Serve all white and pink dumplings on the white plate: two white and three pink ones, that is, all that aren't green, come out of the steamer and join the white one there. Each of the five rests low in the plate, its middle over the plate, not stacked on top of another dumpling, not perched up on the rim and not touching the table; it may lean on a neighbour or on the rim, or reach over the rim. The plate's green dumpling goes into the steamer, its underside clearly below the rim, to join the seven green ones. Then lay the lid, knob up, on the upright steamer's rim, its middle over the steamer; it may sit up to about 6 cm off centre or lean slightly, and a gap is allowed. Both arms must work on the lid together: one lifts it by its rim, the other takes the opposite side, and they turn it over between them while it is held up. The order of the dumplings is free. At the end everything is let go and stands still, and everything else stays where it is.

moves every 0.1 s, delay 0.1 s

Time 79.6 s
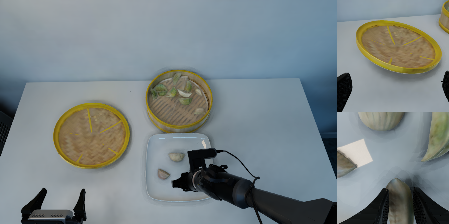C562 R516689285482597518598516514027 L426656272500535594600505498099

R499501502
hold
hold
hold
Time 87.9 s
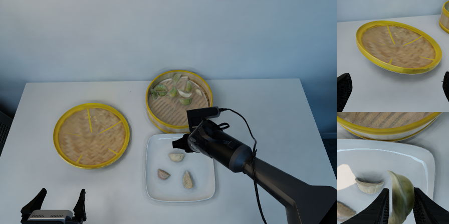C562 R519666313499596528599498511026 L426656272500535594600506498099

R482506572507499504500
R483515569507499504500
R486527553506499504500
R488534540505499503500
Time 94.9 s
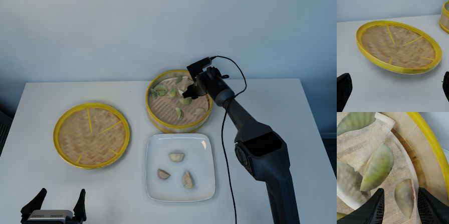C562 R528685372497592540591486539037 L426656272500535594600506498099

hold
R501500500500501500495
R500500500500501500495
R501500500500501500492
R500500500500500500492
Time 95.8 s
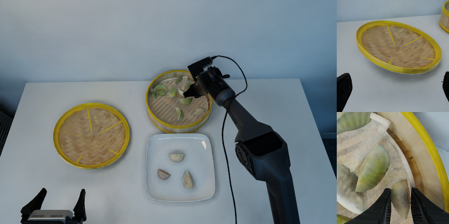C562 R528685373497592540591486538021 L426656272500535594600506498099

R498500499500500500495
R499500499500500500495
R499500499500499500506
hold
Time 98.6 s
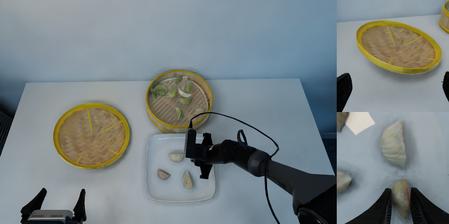C562 R520689304464592518512486598021 L426656272500535594600506498099

R498502502
R498501502
R498501501
R499501501
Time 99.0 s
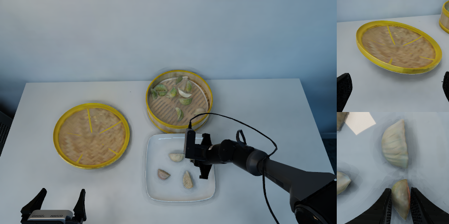C562 R520689304464592517512486598021 L426656272500535594600506498099

R499500501
R499499501
hold
hold
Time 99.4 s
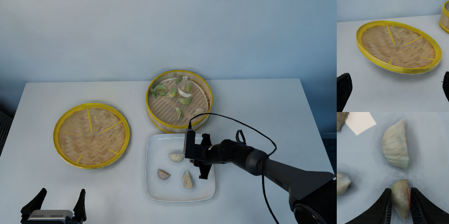C562 R519689304463591517512486598021 L426656272500535594600506498099

hold
hold
hold
R500500500500500500536
R500500500500500500536
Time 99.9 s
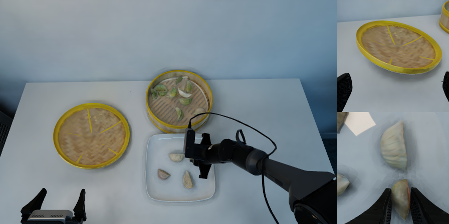C562 R519689304463591517512486598027 L426656272500535594600506498099

R500500500500500500524
R500500500500500500506
hold
hold
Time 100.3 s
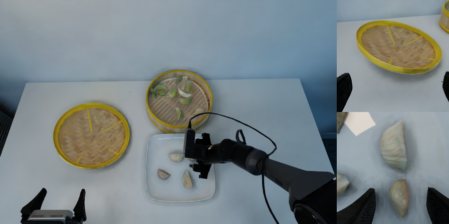C562 R519689304463591518512486598056 L426656272500535594600506498099

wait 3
R503490498499501500500
R506480496499502500500
R512459495499505501500
R518443495499507501500
R518444510498513502500
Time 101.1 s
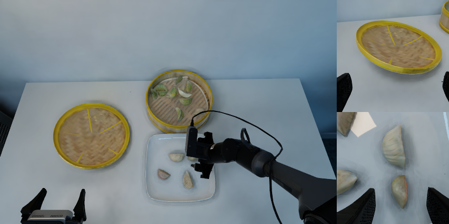C562 R521679303463591518516488598056 L426656272500535594600506498099

R516452524497518502500
R509470547495525504500
R504482565495530505500
R501493577493533506500
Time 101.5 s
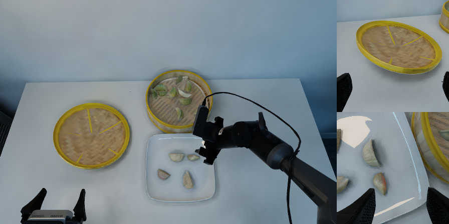C562 R523666317463590522540493592056 L426656272500535594600506498099

R500499580492534506500
R500500580492534506500
R500499580493534506500
R500501574493533505500
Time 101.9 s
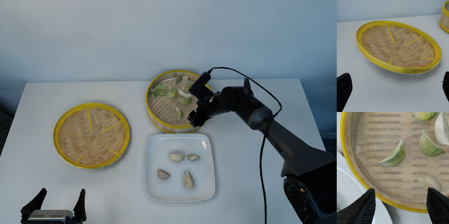C562 R520666344467590528571504571056 L426656272500535594600506498099

R501504568493532505500
R501509548494527504500
R502513532495522503500
R503510515497513501500
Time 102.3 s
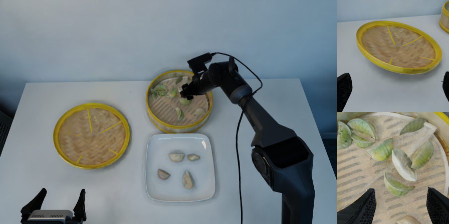C562 R518669362471591531587512547056 L426656272500535594600506498099

R503504507498507500500
R503500502
R502497502
R502497501
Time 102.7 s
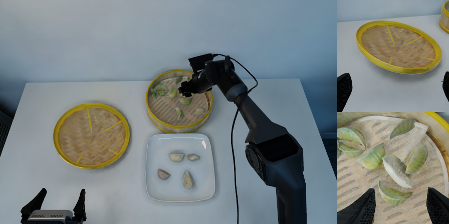C562 R519671364473591530591514539056 L426656272500535594600506498099

R502497501
R502498501
R501498501
hold
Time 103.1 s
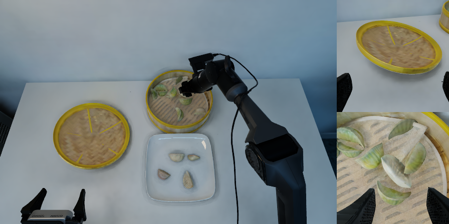C562 R519671365474592531591513539056 L426656272500535594600506498099

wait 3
R499506502
R497514504
R495523507
R493531509
R493530510
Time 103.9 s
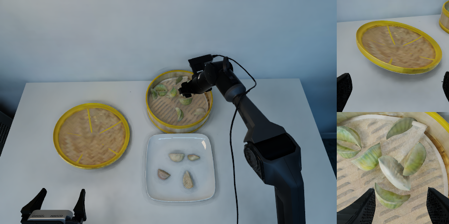C562 R519675366474592530591513539056 L426656272500535594600506498099

R493526509
R494519508
R495514506
R496508505
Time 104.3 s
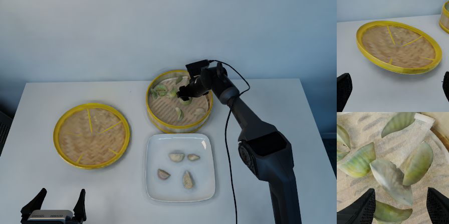C562 R518683367475592530591513538056 L426656272500535594600506498099

R498505503
R498504502
R498504502
R498504502
R498503502
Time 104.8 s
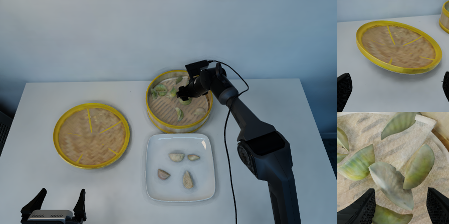C562 R517684368474592531591513538056 L426656272500535594600506498099

R498503501
R499502500
hold
hold
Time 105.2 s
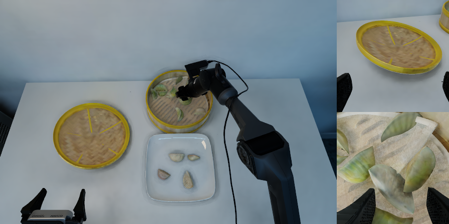C562 R517684369474591531591513539056 L426656272500535594600506498099

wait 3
R500501499500500500495
R500501500500500500495
R500500500500500500492
R501500499500500500492
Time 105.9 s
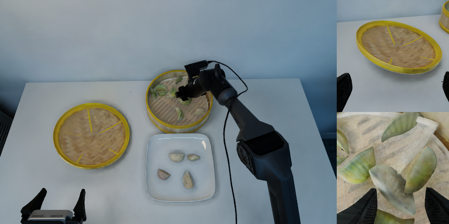C562 R517685368474591532591513538051 L426656272500535594600506498099

R501500499500500500492
R501500499500500500492
R502499500500500500492
R502499500500500500492
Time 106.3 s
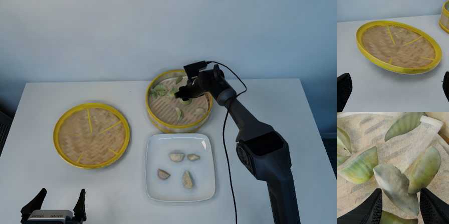C562 R516685368474591532591513539038 L426656272500535594600506498099

R502499500500500500492
R502500500500500500492
R502500500500500500492
R501500500500500500492
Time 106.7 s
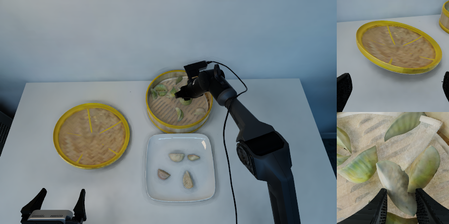C562 R516685368474591532591513539028 L426656272500535594600506498099

R500500500500500500492
R501500501500500500492
R500500501500500500495
R500500501500500500495
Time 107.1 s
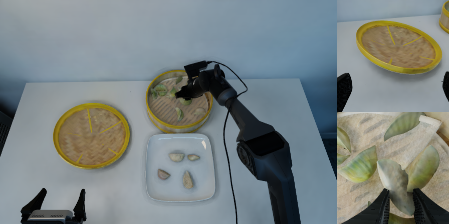C562 R516685368474591532591513539025 L426656272500535594600506498099

R501500501500500500506
hold
hold
hold
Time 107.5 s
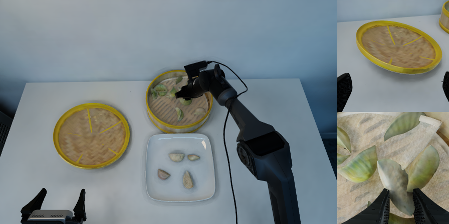C562 R516685368474591532591513539025 L426656272500535594600506498099

hold
hold
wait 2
R501489496500498500500
R503479493500497500500
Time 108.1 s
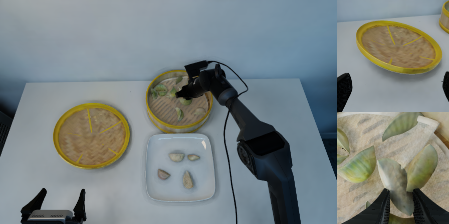C562 R517684368474591532591513539025 L426656272500535594600506498099

R507459482500493500500
R509441473500490500500
R503445454501482500500
R496457438501476501500
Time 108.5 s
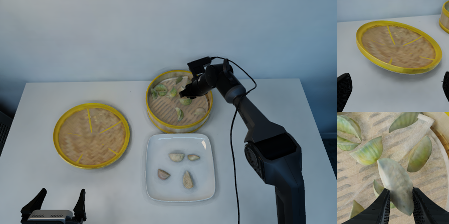C562 R520671361472592528587512548024 L426656272500535594600506498099

R488478424501471501500
R482491419501468501500
R479495418502467501500
R477496416503466501500
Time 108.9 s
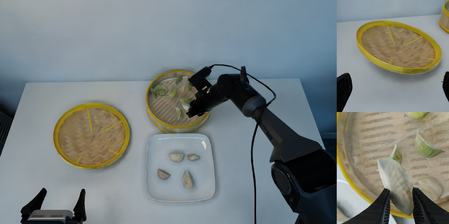C562 R519667338465592516569514571024 L426656272500535594600506498099

R478495416503466502500
R480495416503466502500
R480497416502466502500
R481498416502467502500
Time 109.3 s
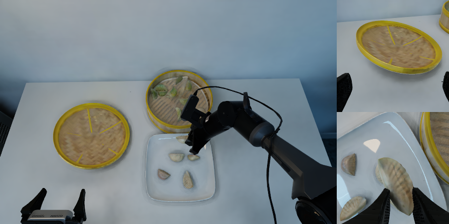C562 R514666306461592500532514594024 L426656272500535594600506498099

R479513427502471502500
R477526437501475501500
R476541460501482501500
R477548477502488501500
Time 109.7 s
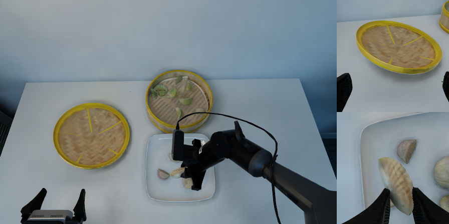C562 R509671285462592489505514599024 L426656272500535594600506498099

R481545489501493501500
R485539494501496501500
R489528496
R492521496
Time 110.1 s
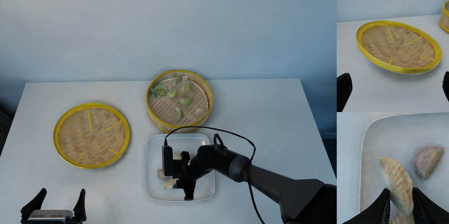C562 R503686281462591486495513599024 L426656272500535594600506498099

R495512496
R497506496
R499503496
R499503496
